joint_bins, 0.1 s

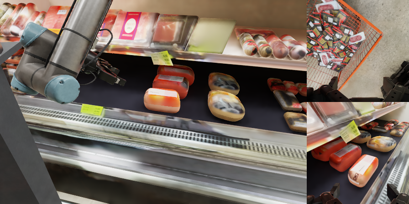R joints -44 0 132 -271 -115 200, -273 -558 167, -78 -19 -59, -24 97 1, 88. L joints 72 -126 111 -102 -81 -16, 379 312 796, 47 1 -88, 0 100 2, 87. Camera -295 124 508, -12 -82 -55, -99 14 0

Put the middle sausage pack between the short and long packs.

done
